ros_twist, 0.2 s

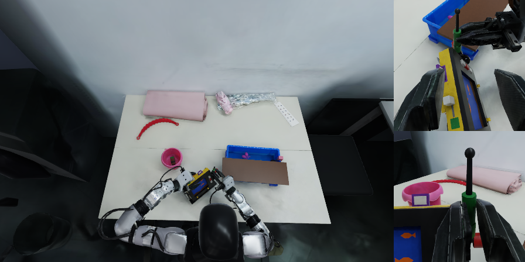R 309 -17 167, 77 64 4, 64 -77 -1, 12. L 255 73 216, 42 -78 -47, -88 -48 1, 50. Camera 15 51 1146, 47 3 -88, 4 -100 -1

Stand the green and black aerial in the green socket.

right_twist: {linear: {x: 0.003, y: -0.003, z: 0.013}, angular: {x: 0.05, y: -0.06, z: 0.01}}
right_gripper: {position: 0.000}
left_twist: {linear: {x: 0.000, y: 0.000, z: 0.000}, angular: {x: 0.00, y: 0.00, z: 0.00}}
left_gripper: {position: 0.046}
